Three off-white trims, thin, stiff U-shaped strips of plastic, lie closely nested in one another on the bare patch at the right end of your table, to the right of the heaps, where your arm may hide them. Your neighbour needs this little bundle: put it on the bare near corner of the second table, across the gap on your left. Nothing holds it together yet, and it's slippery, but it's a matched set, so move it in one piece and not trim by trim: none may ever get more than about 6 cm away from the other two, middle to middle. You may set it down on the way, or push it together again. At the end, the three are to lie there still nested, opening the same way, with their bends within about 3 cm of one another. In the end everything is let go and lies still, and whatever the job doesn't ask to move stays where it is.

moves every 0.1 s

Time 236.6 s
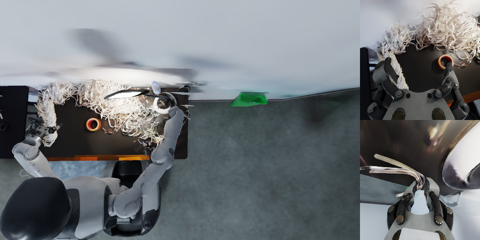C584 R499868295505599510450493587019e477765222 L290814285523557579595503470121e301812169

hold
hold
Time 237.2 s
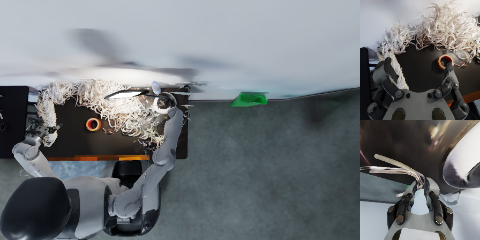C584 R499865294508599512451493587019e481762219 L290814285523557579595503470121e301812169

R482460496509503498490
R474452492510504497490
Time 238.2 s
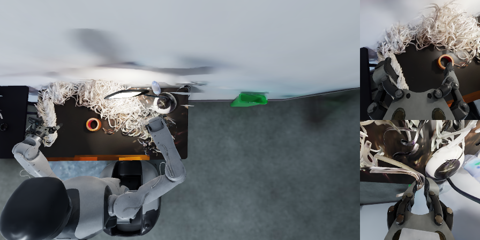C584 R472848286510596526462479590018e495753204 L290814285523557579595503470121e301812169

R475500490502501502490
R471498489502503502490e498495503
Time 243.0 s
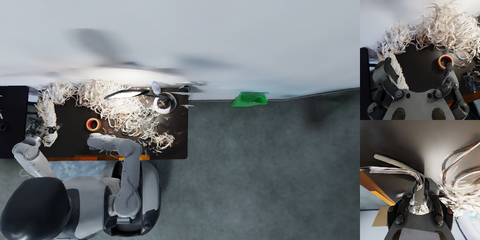C584 R369874251509599506498494600018e430772234 L290814285523557579595503470121e301812169

hold
hold
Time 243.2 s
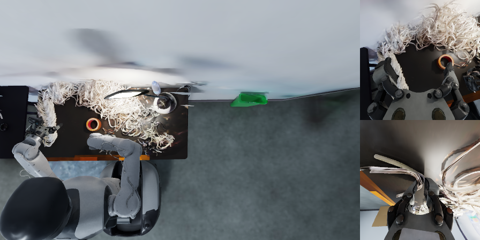C584 R369874251509599506498494600018e430772234 L290814285523557579595503470121e301812169

hold
hold
R500500500500501500524
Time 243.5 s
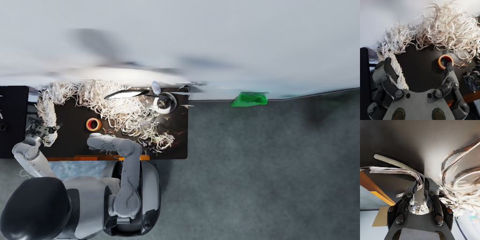C584 R369874251509599506498494600020e430772234 L290814285523557579595503470121e301812169

R500500500500501500524
R500500500500500500518
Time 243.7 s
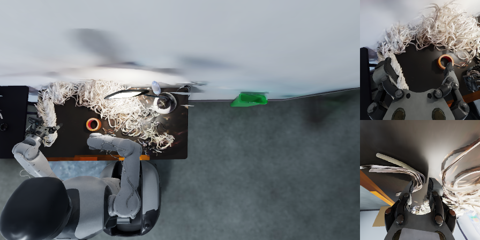C584 R369874251509599506498494600037e430772234 L290814285523557579595503470121e301812169

hold
hold
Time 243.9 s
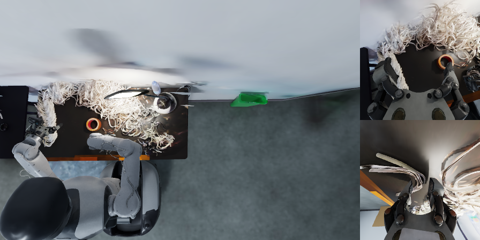C584 R369874251509599506498494600040e430772234 L290814285523557579595503470121e301812169

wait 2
R500488500 L508504497498503502495
R500476500 L516509494497506504495
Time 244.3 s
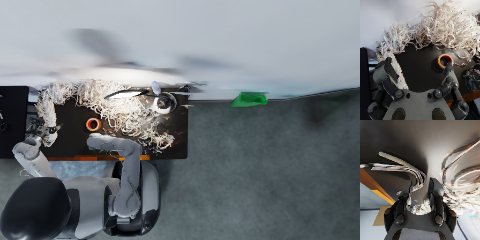C584 R369871250509599505498495600040e431770234 L292815284524558578595504468118e301812169

R506468503501502502500 L523512491495509506488
R514466505502505504500 L525514489494510508490e482496490
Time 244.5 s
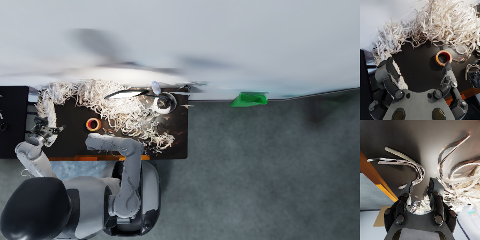C584 R370865251508600506500494600040e434767236 L297818282526562574592507462111e299812168

R518470505502505504500 L523511490495510507494e478495490
R523474506503506505500 L523513489495510507490
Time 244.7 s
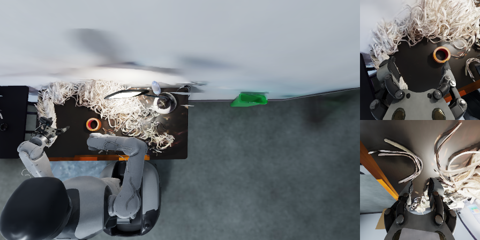C584 R373860251505600507505492600040e441764236 L301820280528566570589510455107e295811166

R528477506504508507500 L524513490495510507491
R531478507504509507500 L525513490495510506494e483495498
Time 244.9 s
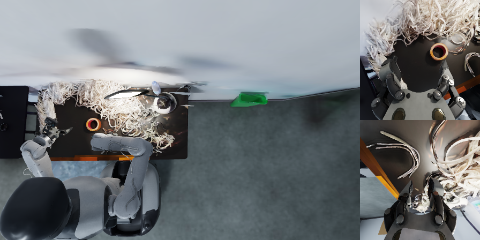C584 R379855252500599510511490599040e450761235 L306823278530570565585512449100e293810166

R532480507503509507500 L524512490495509506490e479493499
R533481508503509507500 L524513489495510507491
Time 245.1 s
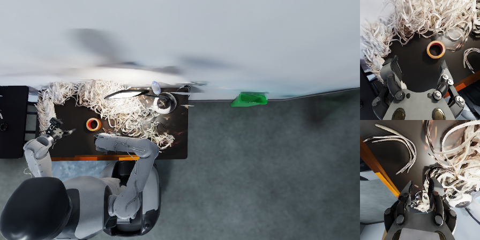C584 R385852253496599512517489598040e459759233 L311825276531573561581514443095e290809166

R534482508503509507500 L524513489495510507494
R535485508504510506500 L523512491495510507490
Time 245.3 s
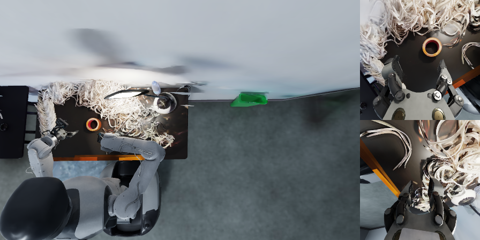C584 R391848255492599515524487596040e467757230 L315828274531577556576515437090e288809166

R536488508505510505500 L524511491495510507491e478491510
R536490507504510504500 L524511491495510507494e474489512
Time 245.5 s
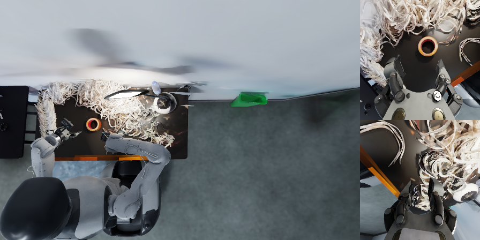C584 R398846256490598519531485594040e475756226 L320830272531580551571516432084e285808168

R537492506503510503500 L523513490495510508491
R538494507504510503500 L524513491495510507491
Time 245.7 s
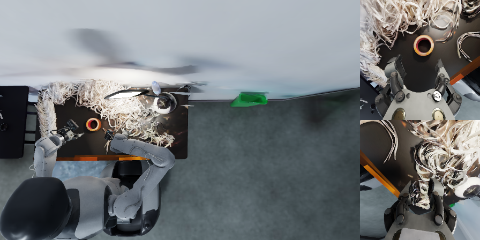C584 R405845258489597522538483591040e481755221 L325833270530584546565518426078e282806171

R537495507504510503500 L523512491495510506494e486492518
R538495506504510504500 L524512491495510506490e483489521
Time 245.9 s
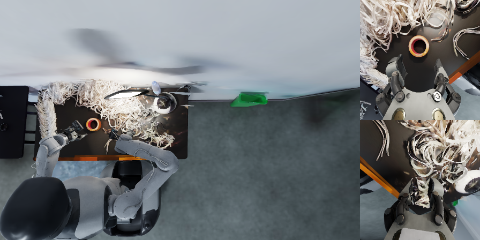C584 R410844258489596525542482589040e485754217 L329835268530586542561517422075e281805173

R538495507504510504500e530502465 L522513491495510507491
R538495506503510503500e526503465 L523512491495510507494
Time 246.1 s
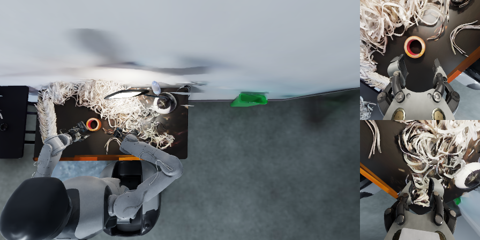C584 R420843260488595529550480584040e492754209 L334838266527589536553517417067e279804178

R537496505503510504500 L524512491495510507490e497493524
R537495506504510504500 L525512491495510506491e495491527
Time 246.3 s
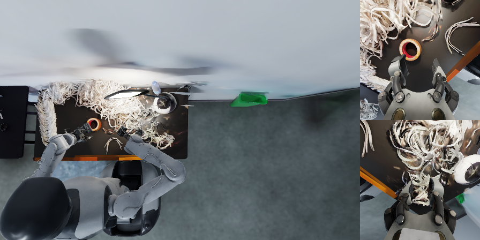C584 R427842262487594532556480580040e496754202 L339840264526592531546516413061e279803183

R538496506504510503500 L521512492495510507495
R537495506503510503500 L521512492495509507491
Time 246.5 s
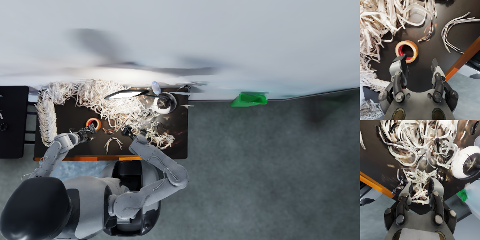C584 R434842263488593536562479576040e499753196 L343843262523594526539515409057e280802188

R538495506503510504500 L523512492495510506491e498487531
R537494507504510504500 L521512492495510507494e496483534
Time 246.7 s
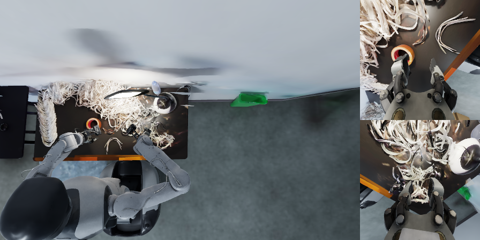C584 R440841264487591538567479571040e502753190 L348845260521596520532513406051e280799194

R525497505503507502500 L520516493495511509493
R510498502 L525520491494512509494
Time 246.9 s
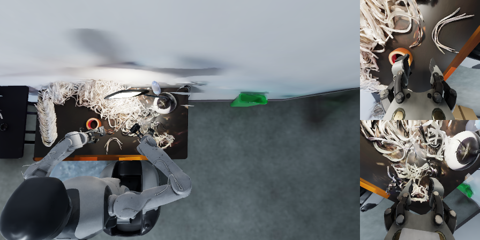C584 R445840264488591540570479568040e503752187 L352849258516598515524511404047e281797200

L520515493496508506500
L517516494497508505500
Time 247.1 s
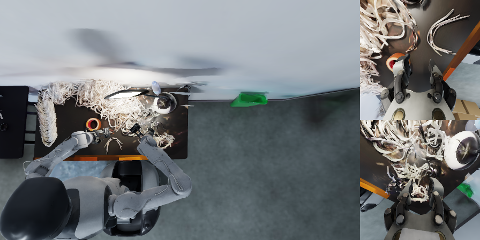C584 R445840265488591541570479568040e503752187 L356852256513598512518509402045e284796205

L518521493496508506500e516491523
L520522492495508506500e518490526
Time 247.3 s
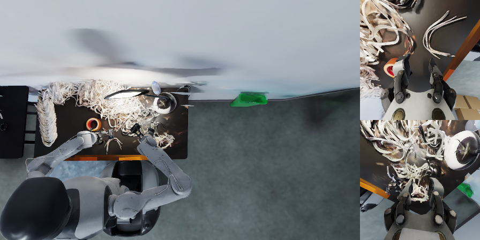C584 R445840265488591541570479568040e503752187 L360857254510599508512506401045e288794209

L512513497497506505500
L510511497498505504500
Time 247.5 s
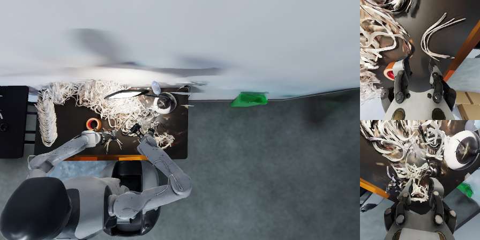C584 R445840265488591541570479568040e503752187 L363859253507600505508505400045e291793212

L509512496498505503500e510491515
L509512497498505503500e508487518
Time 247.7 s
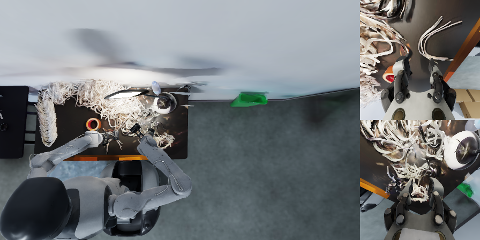C584 R445840265488591541570479568040e503752187 L365862252505600503504503400045e293792214

L505509500499504503500
L506507499499503502500
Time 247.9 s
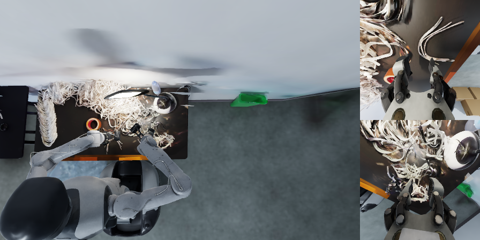C584 R445840265488591541570479568040e503752187 L366864252503600502502502400045e294790217

L505506498498502502500e506490512
L505506499499502502500e506486515
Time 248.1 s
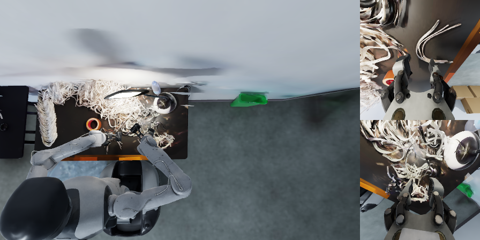C584 R445840265488591541570479568040e503752187 L367865251502600501501501400045e296789219

L502505502500502502500
L503505499499502502500
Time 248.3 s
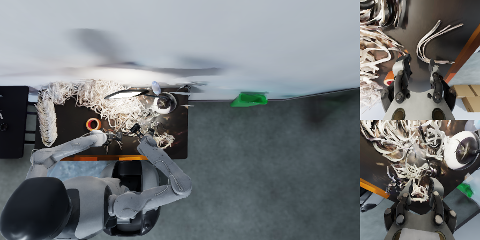C584 R445840265488591541570479568040e503752187 L367866251501600501499501400045e297787221

L504504499e506490510
L503502499e503490510
